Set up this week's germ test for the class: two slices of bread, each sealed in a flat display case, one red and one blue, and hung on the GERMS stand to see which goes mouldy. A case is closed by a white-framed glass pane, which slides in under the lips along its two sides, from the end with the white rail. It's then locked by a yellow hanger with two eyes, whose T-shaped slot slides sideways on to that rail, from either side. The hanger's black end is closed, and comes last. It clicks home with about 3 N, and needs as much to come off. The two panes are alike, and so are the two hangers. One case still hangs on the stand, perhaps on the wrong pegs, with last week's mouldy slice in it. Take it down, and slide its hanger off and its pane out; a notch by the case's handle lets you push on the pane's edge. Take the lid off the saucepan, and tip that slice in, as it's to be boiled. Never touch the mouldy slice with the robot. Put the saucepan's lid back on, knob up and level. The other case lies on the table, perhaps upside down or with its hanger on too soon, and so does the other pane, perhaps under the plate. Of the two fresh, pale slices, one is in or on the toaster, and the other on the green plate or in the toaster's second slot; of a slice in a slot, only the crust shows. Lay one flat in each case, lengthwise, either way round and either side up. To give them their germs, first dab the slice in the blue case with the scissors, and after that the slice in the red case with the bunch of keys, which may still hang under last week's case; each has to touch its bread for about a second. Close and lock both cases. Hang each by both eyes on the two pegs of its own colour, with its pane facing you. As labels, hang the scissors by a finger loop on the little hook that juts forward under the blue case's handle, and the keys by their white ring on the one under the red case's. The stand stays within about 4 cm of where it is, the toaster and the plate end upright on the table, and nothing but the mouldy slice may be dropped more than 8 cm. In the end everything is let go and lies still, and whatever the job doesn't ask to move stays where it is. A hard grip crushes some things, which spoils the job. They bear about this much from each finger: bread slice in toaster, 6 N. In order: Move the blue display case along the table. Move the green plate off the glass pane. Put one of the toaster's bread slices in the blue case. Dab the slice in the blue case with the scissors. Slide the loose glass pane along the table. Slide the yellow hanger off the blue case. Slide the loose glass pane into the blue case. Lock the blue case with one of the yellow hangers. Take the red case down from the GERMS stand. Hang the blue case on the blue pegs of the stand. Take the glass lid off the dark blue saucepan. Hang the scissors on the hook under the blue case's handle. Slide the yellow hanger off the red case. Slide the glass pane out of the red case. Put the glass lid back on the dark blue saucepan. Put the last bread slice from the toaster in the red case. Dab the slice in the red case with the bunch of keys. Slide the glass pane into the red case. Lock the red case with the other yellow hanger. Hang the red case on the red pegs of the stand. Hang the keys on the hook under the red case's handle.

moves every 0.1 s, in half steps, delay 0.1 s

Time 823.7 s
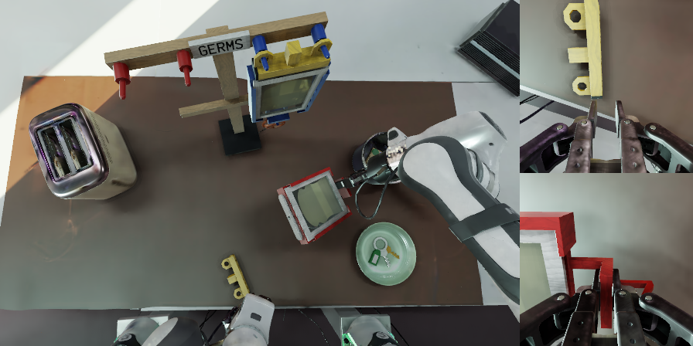C582 R566666265450584477576555534013e601562169 L498672183502600502592497539024e401553131

L472514501497496506500
L472514501497496506500
L476512499497496506500
L484508498
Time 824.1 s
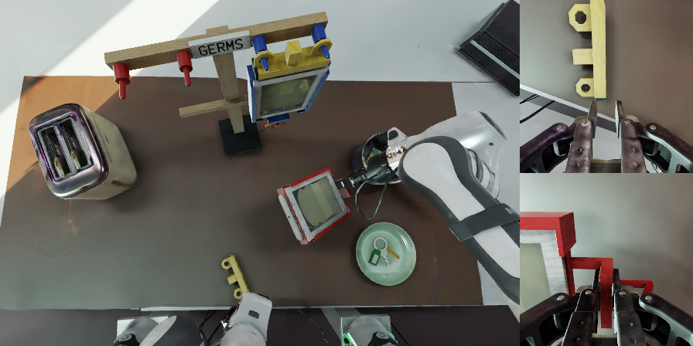C582 R566666265450584477576555534013e601562169 L496673183501600500591499540024e401553131

L492504499
hold
hold
R496504500500500498490e498500500
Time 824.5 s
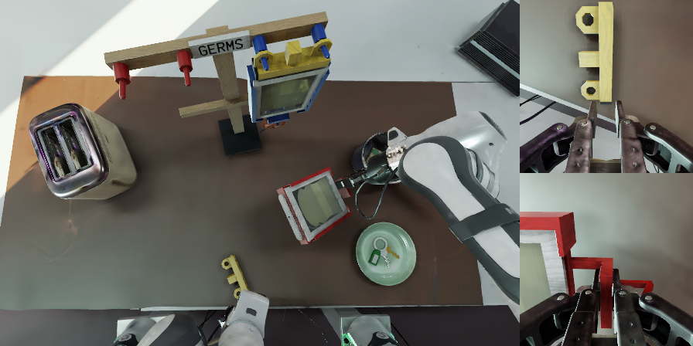C582 R566666265450584477576555534013e601562169 L494674183499600500591501541024e401553131

R480514496499500490490e488500501
R458528493498502478490e476502501
R433542491500504464490e462504500
R402554491505504454490e446504500
R380558491511504451490e436506497
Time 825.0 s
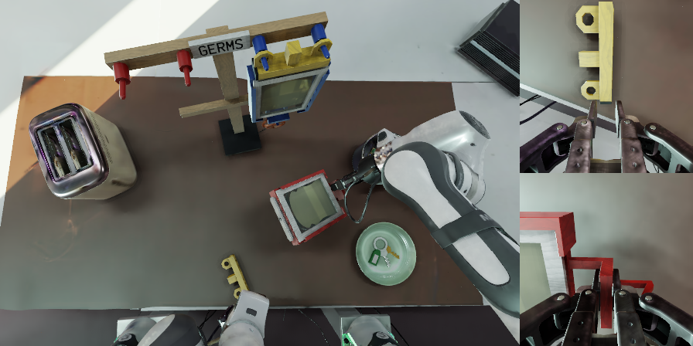C582 R562669263460588476582546534013e598562169 L494674183499600500591501541024e401553131

R369556488517504452490e432506493
R367548485525502456490e433506487
R373540486528502465490e439504483
R385528487529502473490e448502480
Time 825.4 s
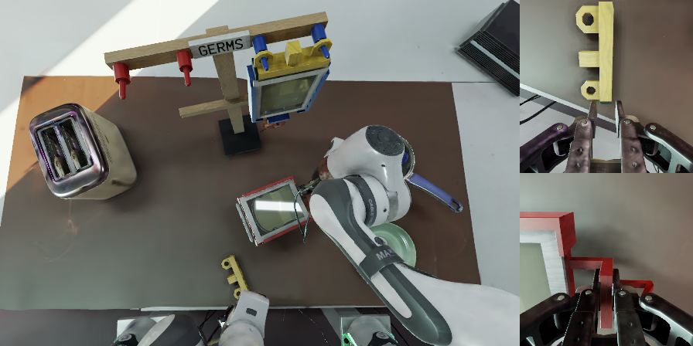C582 R541676260484597482591521536013e589563169 L494674183499600500591501541024e401553131

R407520490528502481490e458502481
R438512497523500488490e471500485
R471508505517502496490e485498488
R493504509510502499490
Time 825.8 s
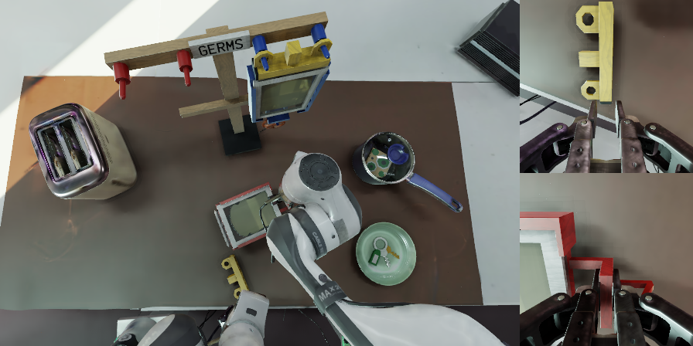C582 R526679257495600492592508539013e582564167 L494674183499600500591501541024e401553131

R504504515508502499490
R505504513508502499490
R499504510508502501490
R495504508508500501490
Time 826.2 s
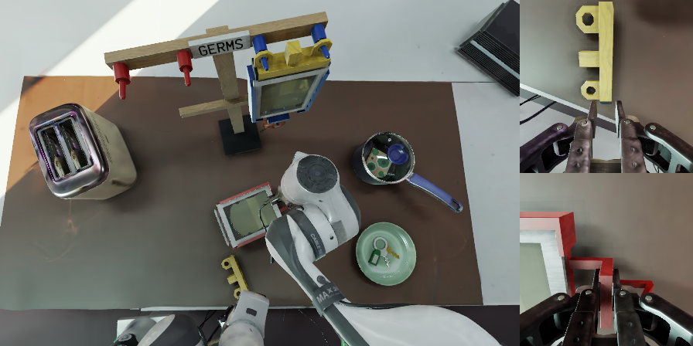C582 R526679258496600493592506538013e582564166 L494674183499600500591501541024e401553131

R494504503506500501490
R496502500
hold
hold
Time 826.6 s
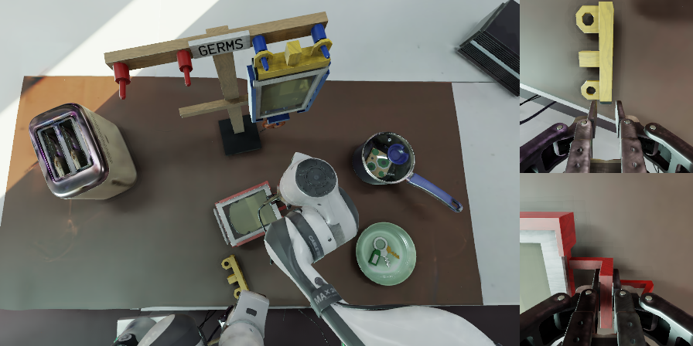C582 R525680258495600496592506539013e581564166 L494674183499600500591501541024e401553131

R502496500
R502496500
hold
hold
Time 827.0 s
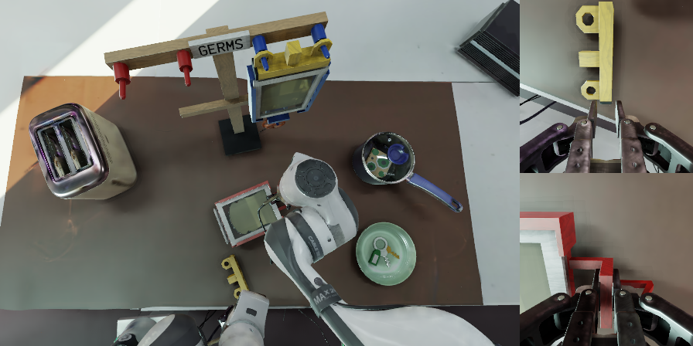C582 R526680258496600496592506538013e581564166 L494674183499600500591501541024e401553131

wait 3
R500512498
R500524498
R500528498
R500532500
R498534502
R496534504
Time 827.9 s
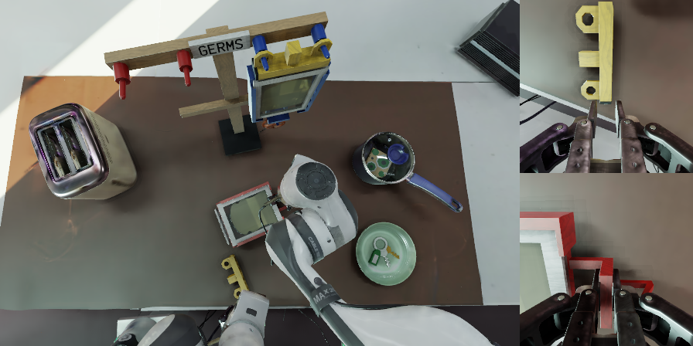C582 R526682258496600497592505538013e581564166 L494674183499600500591501541024e401553131

R495532506
R493530505500500498490
R493528505500500496490
R493528505503500494490
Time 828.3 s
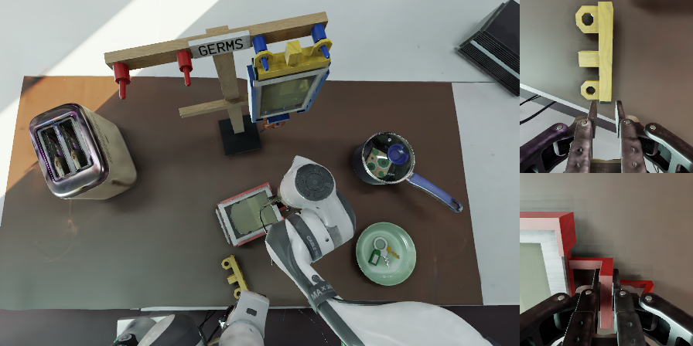C582 R526685258496600497592505538013e581564167 L494674183500600500591500541024e401553131

R491528505503500492490
R493524505
R493522505
R497518506
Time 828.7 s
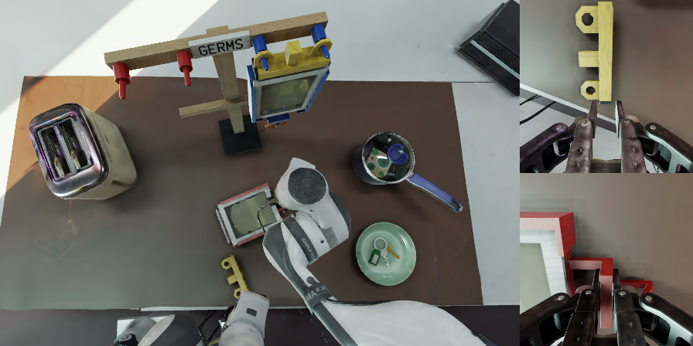C582 R526686257499600498592502538012e580565167 L494674183500600500591500541024e401553131

R497518508
R497518508
R497518508
R497518508
R497516508
R497512506
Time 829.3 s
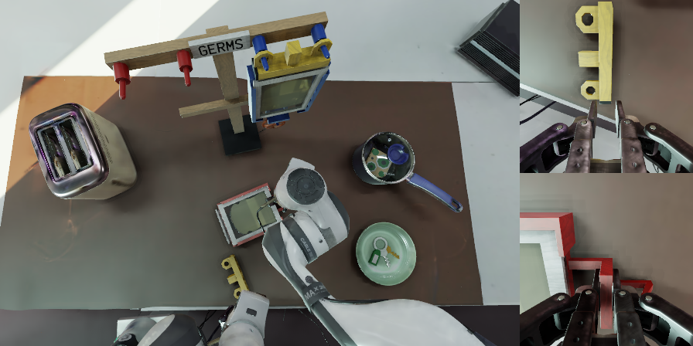C582 R526688258499600498592502538012e579565168 L494674183500600500591500541024e401553131

R498506504
R498504502
hold
hold
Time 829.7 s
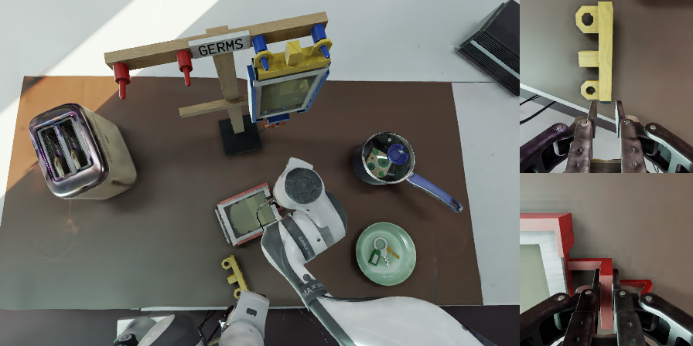C582 R525688258499600499592501538012e579566168 L494674183500600500591500541024e401553131

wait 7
L500518500500500500510
L500532500500500500510
L500538500500500500510
L502546500
L506548503
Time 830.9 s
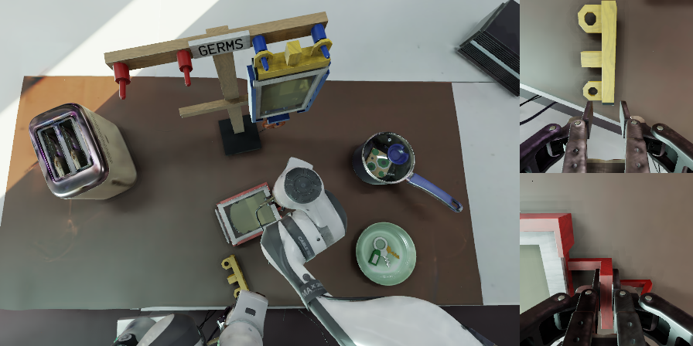C582 R525688258499600499592501538012e579566168 L493675183499600500591501541034e402553131

L508548505
L510542505
L510538505
L510538505
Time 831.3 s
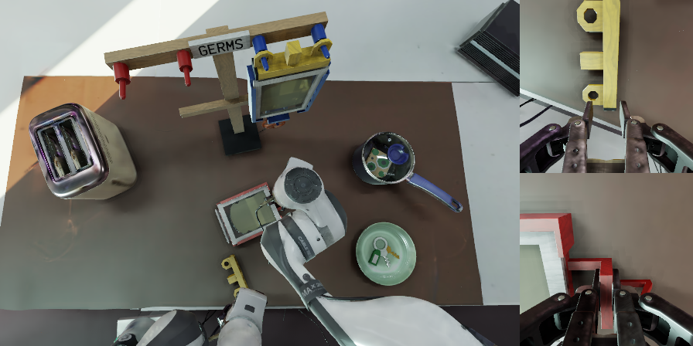C582 R525688258500600499592501538012e578566168 L493679182499600499591501541034e403553133

L510538505
L508540505
L508536505
L508530505
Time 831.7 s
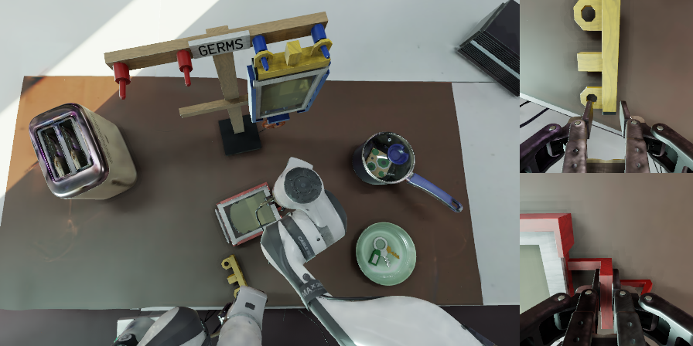C582 R525688258500600499593501538012e578566168 L493681182499600499591501541034e405553134

L508524505
L508522505
L508520505
L506518505
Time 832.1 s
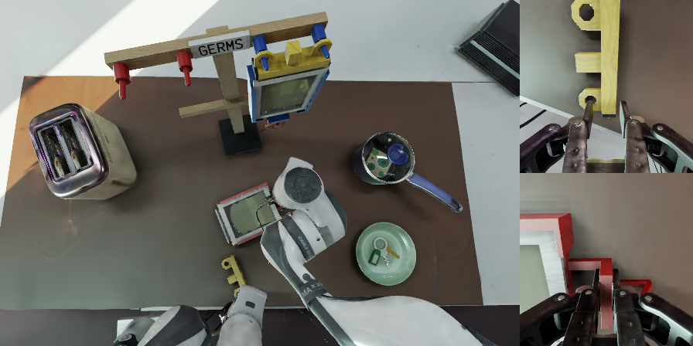C582 R525688258500600499593501538012e578566168 L493683183500600499591501541034e406554134

L504514504
L502508504
L502502502
L502496504
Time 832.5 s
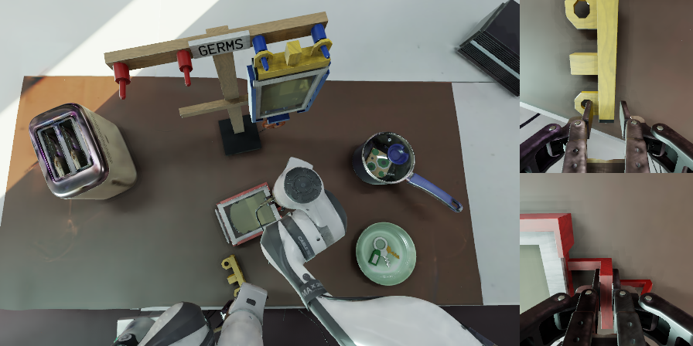C582 R525688258500600499593501538012e578566168 L494686183500600499591501542034e408554136

L500494504
L500494504
L500494502
L502494502
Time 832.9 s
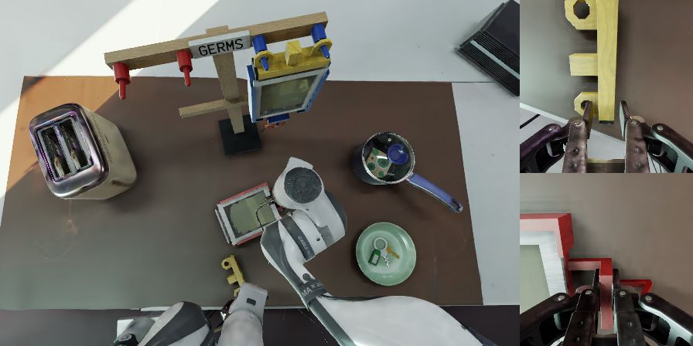C582 R525688258500600499593501538012e578566168 L494686183500600499591501542034e408554136

L502494500
L500494500
hold
hold
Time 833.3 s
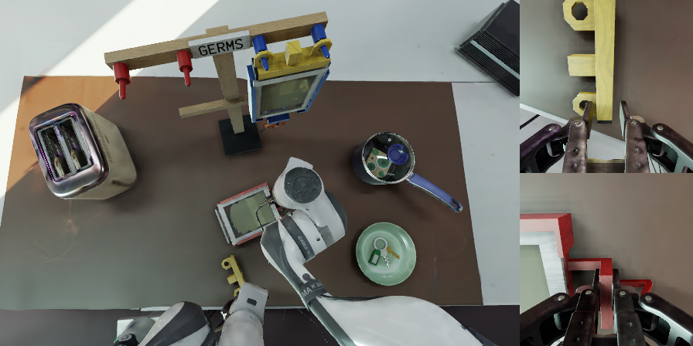C582 R525688258500600499593501538012e578566168 L494685183500600500591500541034e408554136

hold
L498498498500500500466
L498498498500500500466
L498498500500500500467
L496498500500500500483
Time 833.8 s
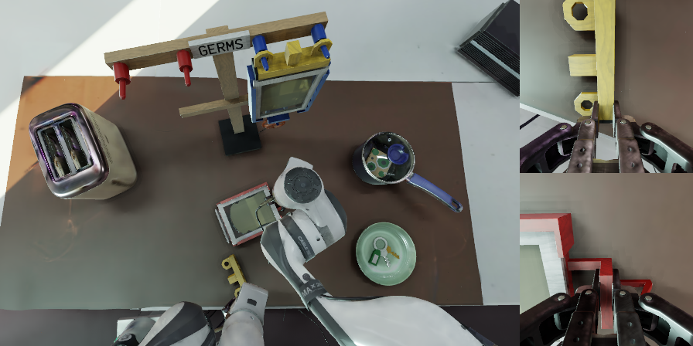C582 R525688258500600499593501538012e578566168 L494685183500600500591500541018e408554136

L496498500500500500483
L498498500500500500483
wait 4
L498482498
L498464498
L497444512
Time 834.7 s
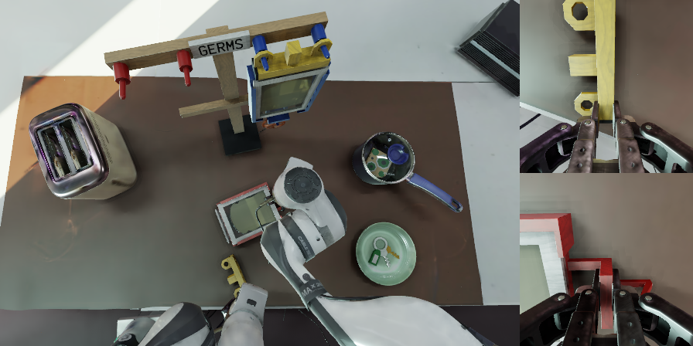C582 R525688258500600499593501538012e578566168 L494684183499600500591501541018e407554135

L495430524498500498490
L497446530
L497468530
L497490526494502497490
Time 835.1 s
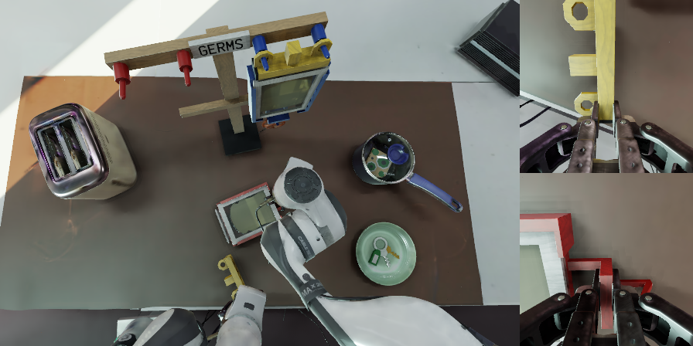C582 R525688258500600499593501538012e578566168 L493676186499600501590500543018e402553132

L499502524494504497490
L502504522494504497490
L504504523494504497490
L508504517494504497490
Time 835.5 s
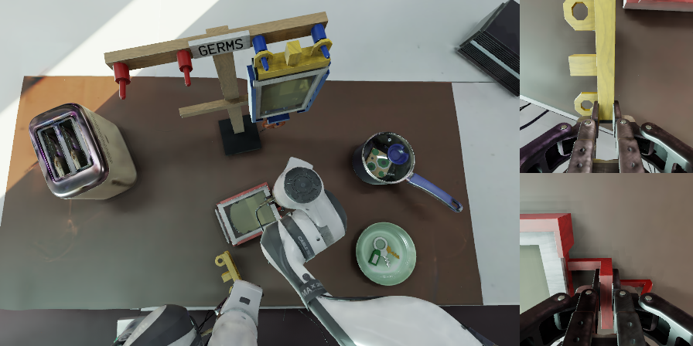C582 R525688258500600499593501538012e578566168 L491674189500600500590500543018e401553132

L511506511494504497490
L511506507494504499490
L511506505494504499490
L513506505494504499490
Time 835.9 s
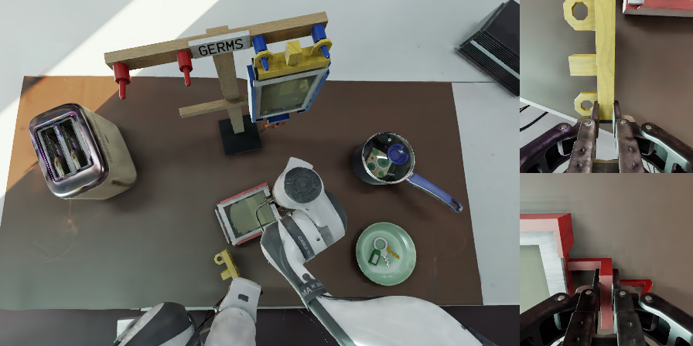C582 R525688258500600499593501538012e578566168 L490674190500600500590500543018e401553132

L513508505494504497490
L514508504494502497490
L512510499494500499490
L510508497
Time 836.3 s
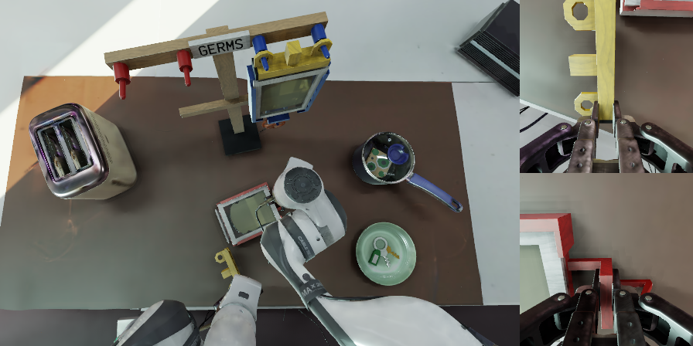C582 R525688258500600499593501538012e578566168 L491674191500600499591500542018e402553133

L508506497
L506502497
L502498496
L500496496
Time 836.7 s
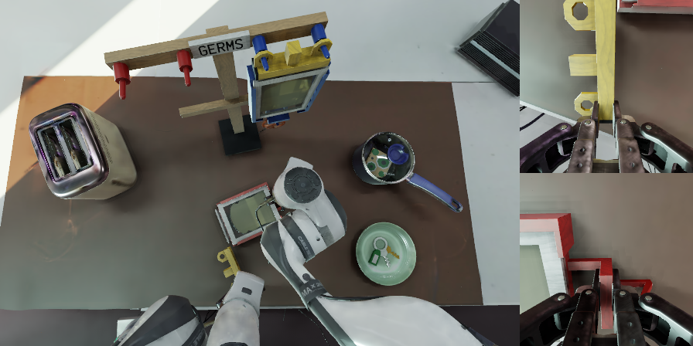C582 R525688258500600499593501538012e578566168 L492675191500600497591501542018e404553135

L498496496
L496496498
L496496498
L496496500
L496496498
L496496498
L496496498
L496514496
L498532496498500498490
L498544496
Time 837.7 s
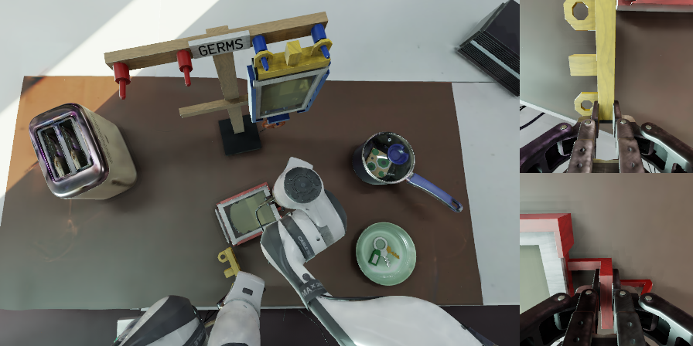C582 R525688258500600499593501538012e578566168 L492676191500600497591501542018e404553135

L502554498498498498490
L506556503
L507552507
L508542515
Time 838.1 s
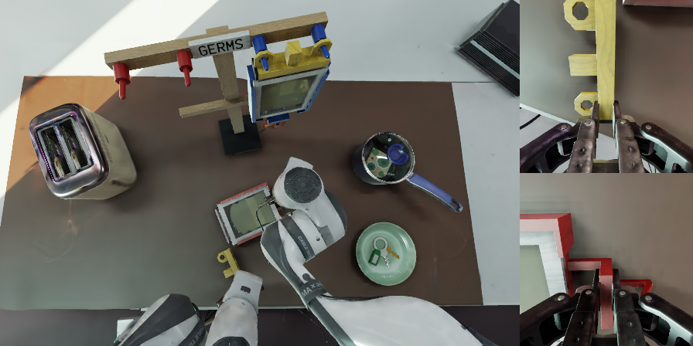C582 R525688258500600499593501538012e578566168 L492681190501600496590501543018e406554136

L506532519
L510524519498504498490
L514518518496506496490
L518516516496508496490
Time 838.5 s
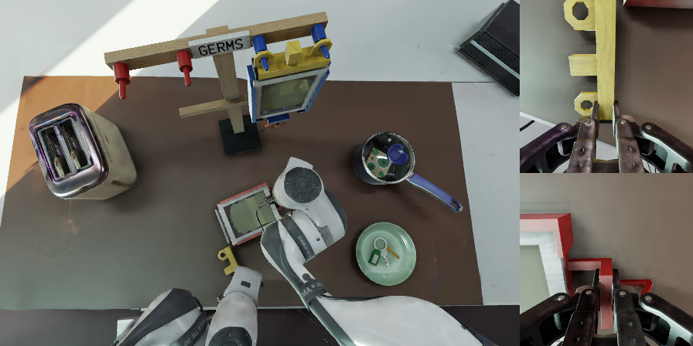C582 R525688258500600499593501538012e578566168 L492683191501600495590501543018e407554138

L522516517496508496490
L521516514496508496490
L519518512494506497490
L515518512496504498490
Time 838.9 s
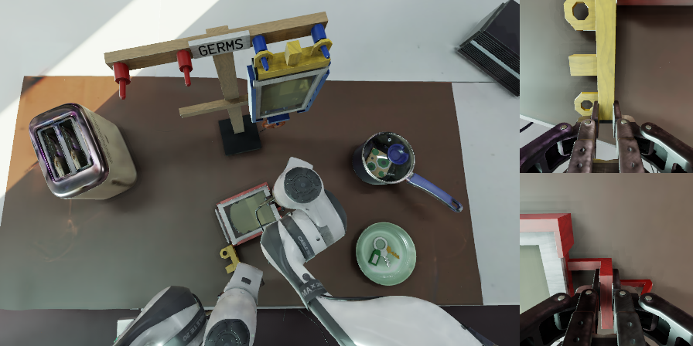C582 R525688258500600499593501538012e578566168 L493683192503600493592500540018e408554138

L513516511
L511516513
L510516517
L508516519
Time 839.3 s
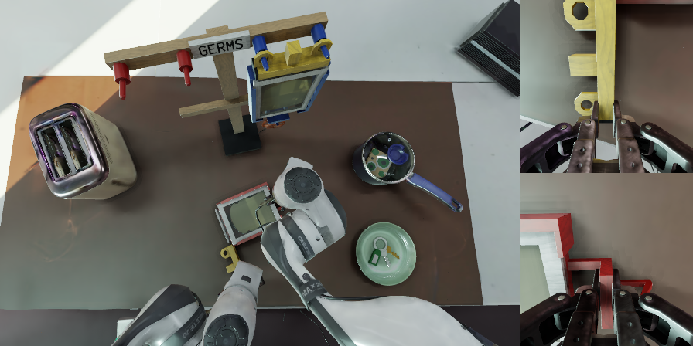C582 R525688258500600499593501538012e578566168 L493683192503600492592500540018e408554139

L506514523498504500490
L505514525
L503514526
R502504498 L501514528
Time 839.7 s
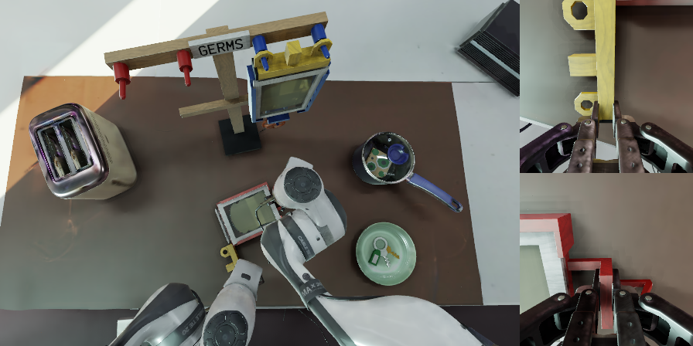C582 R525688259500600499593501538012e578566168 L492683193503600491592501539018e409554139

R502504498 L499512528504502500490
R502504498 L495512528
R502504498 L493510527508502503490
R502504498 L490512535508502503490
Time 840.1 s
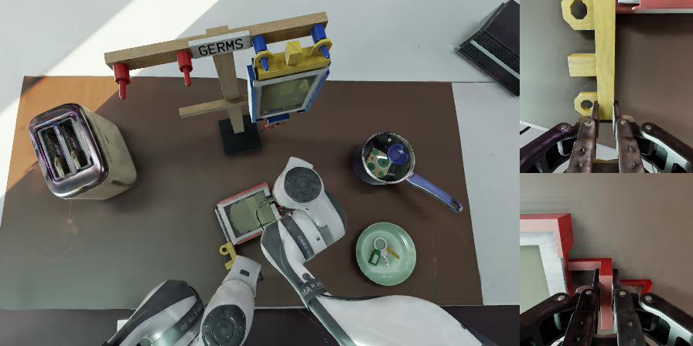C582 R525688259500600499593501538012e578566168 L492683194503599491592501539018e409554140

R502504498 L486512541510502503490
R502504498 L488512537510502503490
R502504498 L486512539510502503490
R502504498 L486512535510502505490
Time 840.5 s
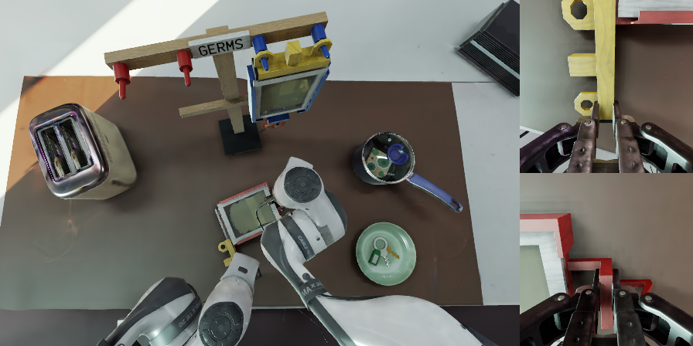C582 R525688259500600499593501538012e578566168 L491683197503600492592500539018e409554140

R502504498 L486512537510502505490
R502504498 L486512537508502505490
R502504498 L486510539508502503490
R502504498 L486510539510502503490
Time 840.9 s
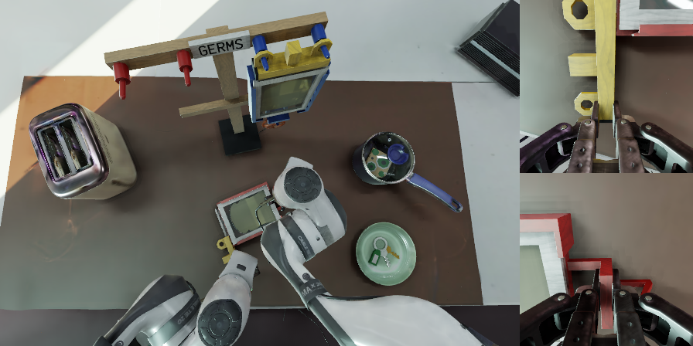C582 R525688259500600499593501538012e578566168 L489684199503600493592500539018e409554141

R502504498 L488510535508502503490
R502504498 L491510529508502503490
R502504498 L491510525508502503490
R502504498 L493510523508502505490
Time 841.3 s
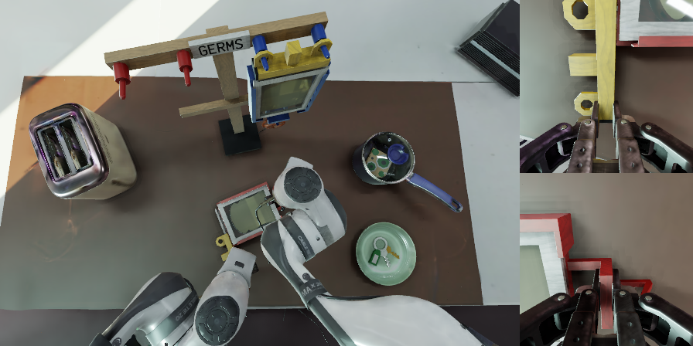C582 R525688259500600499593501538012e578566169 L488684200503600494592500539018e409554141

R502504498 L493508523508502505490
R502504498 L494508521506502503490
R502504498 L498508518
R502504498 L501506510
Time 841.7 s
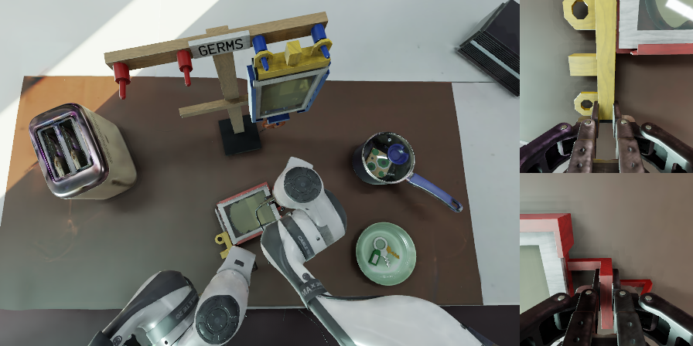C582 R525688259500600499593501538012e578566169 L487684202502600496592500538018e409554141

R502504498 L502504504
R502504498 L504502500
R502504498 L504502498
R502504498 L504500498
